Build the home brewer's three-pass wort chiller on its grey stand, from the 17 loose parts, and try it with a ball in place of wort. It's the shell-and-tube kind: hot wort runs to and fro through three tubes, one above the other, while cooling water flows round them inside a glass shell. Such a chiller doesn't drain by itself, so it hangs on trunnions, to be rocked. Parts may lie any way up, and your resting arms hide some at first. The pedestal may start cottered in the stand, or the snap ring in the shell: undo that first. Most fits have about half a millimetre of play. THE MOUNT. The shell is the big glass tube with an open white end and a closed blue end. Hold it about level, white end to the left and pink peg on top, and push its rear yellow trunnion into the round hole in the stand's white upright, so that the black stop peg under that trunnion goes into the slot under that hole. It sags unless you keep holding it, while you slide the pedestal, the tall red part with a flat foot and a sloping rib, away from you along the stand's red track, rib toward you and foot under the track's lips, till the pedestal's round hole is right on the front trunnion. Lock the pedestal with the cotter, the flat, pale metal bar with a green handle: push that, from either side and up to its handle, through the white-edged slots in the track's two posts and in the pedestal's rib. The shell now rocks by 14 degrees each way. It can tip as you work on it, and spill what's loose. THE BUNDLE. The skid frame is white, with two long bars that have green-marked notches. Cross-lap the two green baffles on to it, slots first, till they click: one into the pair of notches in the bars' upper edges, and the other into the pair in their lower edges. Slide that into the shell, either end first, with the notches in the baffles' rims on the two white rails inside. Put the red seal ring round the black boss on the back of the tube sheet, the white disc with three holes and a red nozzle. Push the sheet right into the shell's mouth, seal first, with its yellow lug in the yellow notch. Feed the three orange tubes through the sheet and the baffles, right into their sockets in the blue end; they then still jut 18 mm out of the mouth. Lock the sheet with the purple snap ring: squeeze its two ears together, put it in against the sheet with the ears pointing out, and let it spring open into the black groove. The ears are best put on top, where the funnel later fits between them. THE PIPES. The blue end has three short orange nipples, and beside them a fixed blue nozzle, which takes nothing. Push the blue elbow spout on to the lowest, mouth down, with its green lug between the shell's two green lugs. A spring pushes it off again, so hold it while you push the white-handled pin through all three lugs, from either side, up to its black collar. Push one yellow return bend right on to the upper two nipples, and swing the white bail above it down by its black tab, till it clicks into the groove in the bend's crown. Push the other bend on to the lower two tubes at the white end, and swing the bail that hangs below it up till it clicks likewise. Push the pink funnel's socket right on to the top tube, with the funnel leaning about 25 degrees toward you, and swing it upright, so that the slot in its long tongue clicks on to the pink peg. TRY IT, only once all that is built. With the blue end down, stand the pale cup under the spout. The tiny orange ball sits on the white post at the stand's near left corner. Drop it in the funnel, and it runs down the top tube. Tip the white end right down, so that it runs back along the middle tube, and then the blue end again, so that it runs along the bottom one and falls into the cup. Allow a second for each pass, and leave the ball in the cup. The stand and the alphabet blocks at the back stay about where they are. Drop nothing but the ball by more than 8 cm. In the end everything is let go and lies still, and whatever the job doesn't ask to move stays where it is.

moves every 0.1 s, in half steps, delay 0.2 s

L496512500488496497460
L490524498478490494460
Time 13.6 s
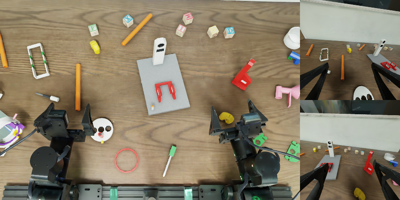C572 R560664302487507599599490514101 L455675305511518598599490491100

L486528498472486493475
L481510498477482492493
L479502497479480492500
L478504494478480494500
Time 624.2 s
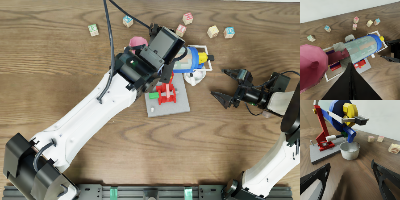C572 R566700333416520551552498586093 L514667330519583552596497471000

L478520496
L477520493
L479518492
L481514493
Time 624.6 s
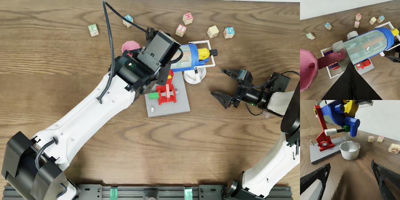C572 R566700333416520551552498586093 L512671331517584552596497473000

L484510492499506497500
L484508492502506496500
L484508492
L481512493
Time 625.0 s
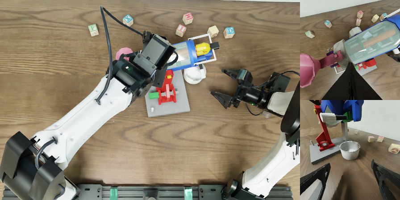C572 R566700333416520551552498586093 L510673330519583552596496472000

L483512494
L483512494
L483512494
L483512494
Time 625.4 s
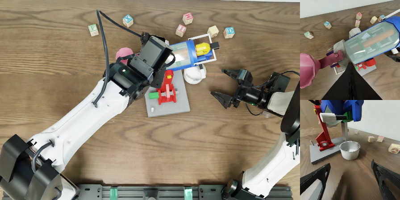C572 R566700333416520551552498586093 L510673330520582553596495471000

L483512494
L486510496
L493508497
L495506497
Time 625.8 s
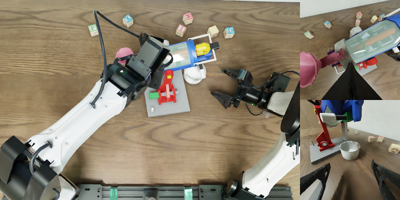C572 R566700333416520551552498586093 L509674330521582553595495470000

L496506498
L496506498
L498506499
L498504499
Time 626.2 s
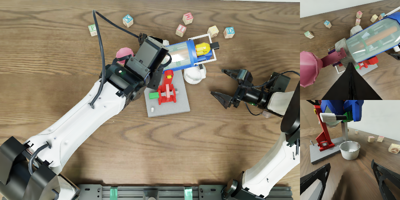C572 R566700333416520551552498586093 L508674330521583552595495470000

L498504499
L498504499
L498504499
L498504499
L498504499
L498504499
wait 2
L503502504496496500500
L506500507491492500500
L514490509495492502500
L523478513504494502500
L527474513506496501500
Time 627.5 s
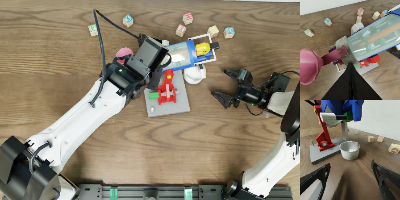C572 R566700333416520551552498586093 L507675329518585549596496471000

L530466512507498499500
L533462514508498497500
L537456515509498495500
L540438514511498490500
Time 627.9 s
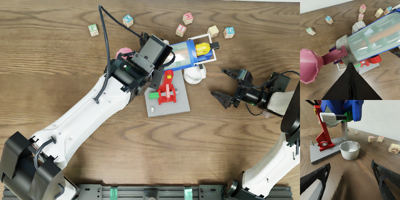C572 R566700333416520551552498586093 L507675329514587548596500473000

L544418514516500485500
L551416509515506483500
L557422501512512484500
L544440501511508485500
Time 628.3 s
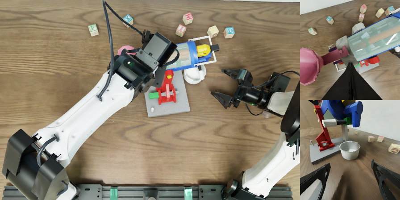C572 R566700333416520551552498586093 L509671329513587548596500473000

L534452503509504486500
L530458503508504488500
L530456503509504486500
L531456504509504486500
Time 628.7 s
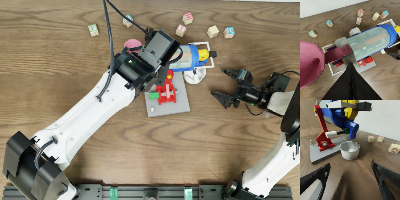C572 R566700333416520551552498586093 L510669329514586549596500472000

L530458503508504488500
L530458503508504488500
L531456504509504486500
L530460503508504488500
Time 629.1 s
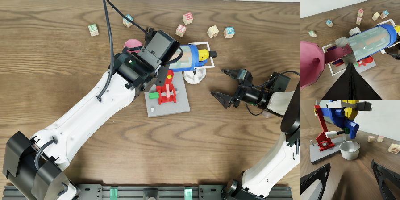C572 R566700333416520551552498586093 L510669329514586549596500472000

L521470501507502490500
L513480502503500493500
L508486502
L505488503
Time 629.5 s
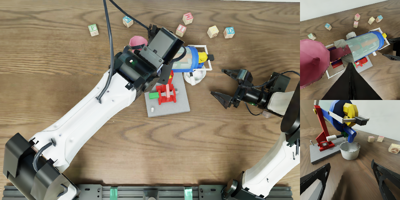C572 R566700333416520551552498586093 L513666329518584551596497471000

L503494499
hold
hold
hold
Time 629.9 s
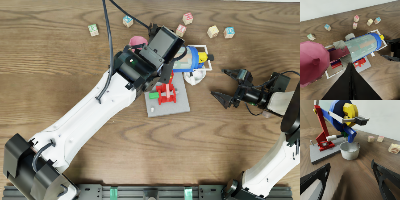C572 R566700333416520551552498586093 L514664329519584551596496471000

hold
hold
hold
hold
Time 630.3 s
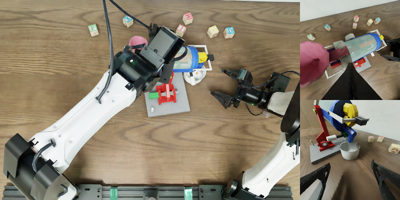C572 R566700333416520551552498586093 L514664330519584551596496471000

hold
hold
hold
hold
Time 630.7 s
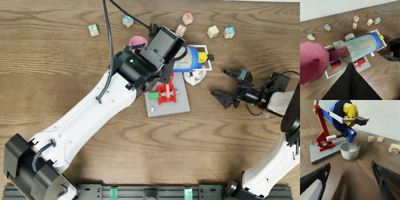C572 R566700333416520551552498586093 L514664330519584551596496471000

hold
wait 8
R490504502495500491500
R483508503491498482500
R484502506488498474500
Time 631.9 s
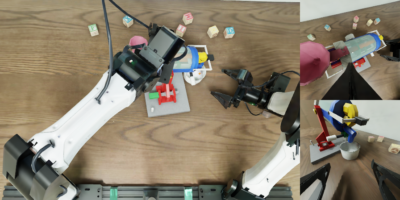C572 R566701333416520551552499585093 L514664329519584551596496471000

R486492511493496468500
R494486517496496463500
R497488516496498463500
R491494520491500463500
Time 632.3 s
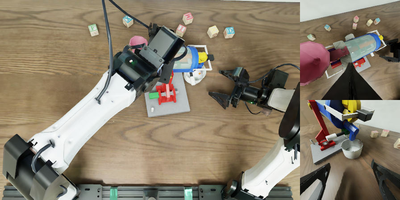C572 R564700333419535547551504586093 L514664329519584551596496471000

R484500519484502464500
R482504520482502467500
R484504519485504471500
R490504517488504474500
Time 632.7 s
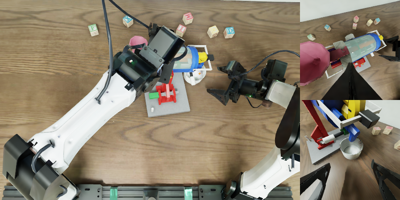C572 R561699335426551543550500586093 L514664329519584551596496471000

R491502514491504478500
R495494515495502482500
R496488514499500488500
R497488512502498492500
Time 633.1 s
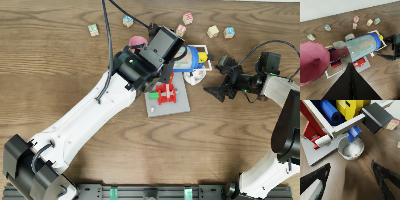C572 R559699337432561540551500586093 L514664329519584551596496471000

R496490509
R495492506
R495492506
R495492506
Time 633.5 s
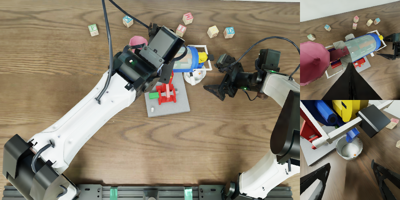C572 R559699338434563540551499586093 L514664329519584551596496471000

R493490506
R494492504
R496494503
hold
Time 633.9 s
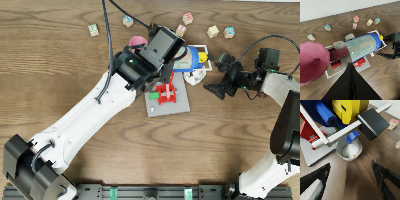C572 R558698338434564540551498586093 L514664329519584551596496471000

hold
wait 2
R516490494504500502500 L495478491504500497536
R534480489507500503500 L492454480505500494536
R548474470506504505500 L485438466504502495520
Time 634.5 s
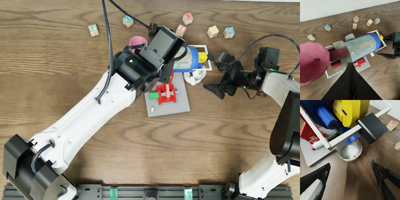C572 R558698338434564540550498587093 L514664329520583552596495471015

R560470453503508508500 L481438456
R560466444499522506500 L477460456507514494500
R559468442496534503500 L472480456512526493500
R555464440494540504500 L463496443513538495500
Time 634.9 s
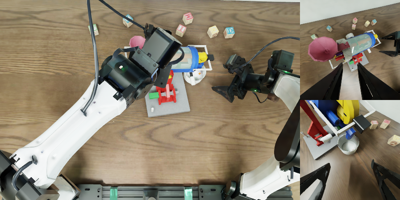C572 R568692333436563544555497583093 L512654323523581554595494469035

R557462445493542506500 L463502434513544500500
R546464460495534506500 L461506428513546502500
R533468473495526506500 L461508424510548502500
R517490484495516506500 L475506441508538502500
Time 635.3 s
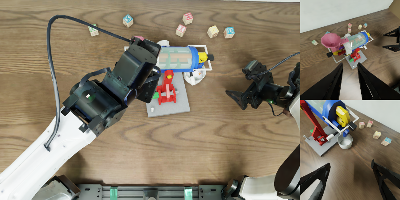C572 R577682326447562558570493571093 L505651312537573558588493452035

R510508489492512507500 L491504463508530502500
R505518489490508506500 L503510484503520504500
R505520489490506506500 L503518495497514505500
R505520489493506506500 L503522499496508505500
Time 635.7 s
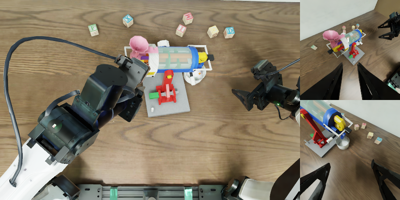C572 R578678325449561561573493568093 L500648304546568557579496439035

R504520491493506506500 L500522500494506504500
R502518492493504506500 L500522500494504504500
R502512496496502503500 L499520502495504502500
R501510498 L502518501
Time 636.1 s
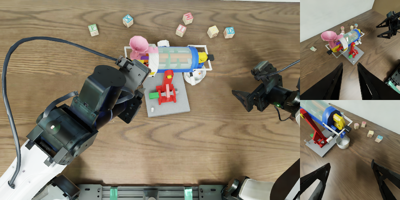C572 R578679325449562560575496566093 L500649304547569555578497437035

R501510498 L502514501
R500508500 L504508502
R500504500 L501506503
L501504503
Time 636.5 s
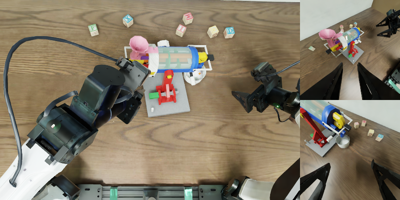C572 R578680324449562560575497566093 L500650304548570553577496436035

hold
hold
hold
hold
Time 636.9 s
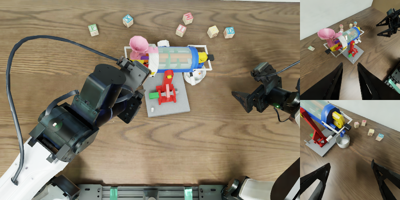C572 R578680324449562560575497566093 L501651304548570553577496436035

hold
hold
hold
hold
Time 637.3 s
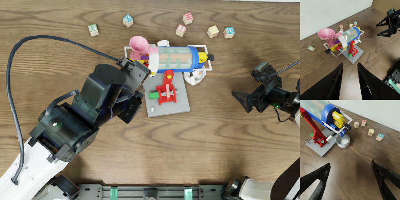C572 R578680324449562560575497566093 L501651304548570553577496436035

hold
hold
hold
hold
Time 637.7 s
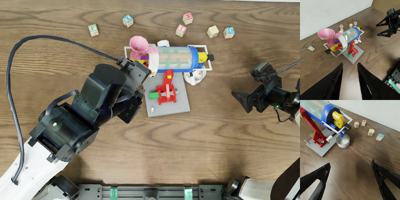C572 R578680324449562560575497566093 L501651304548570553577496436035

hold
hold
hold
hold
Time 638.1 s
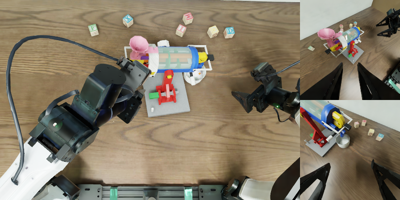C572 R578680324449562560575497566093 L501651304548570553577496436035

done
